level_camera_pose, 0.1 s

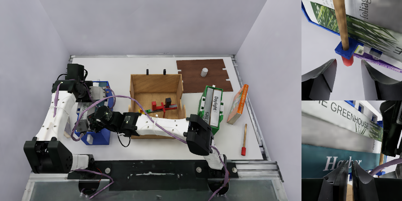R -241 750 381, -76 48 43, -13 -76 63, 4. L -359 739 484, -18 86 48, 1 49 -87, 43. Camera 944, 0 86 51, 100 0 0
R440687345424548543487424563004 L410685371482586548501549413043

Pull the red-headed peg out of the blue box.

R442694344428555542482427566005 L410685372481586548502549413037
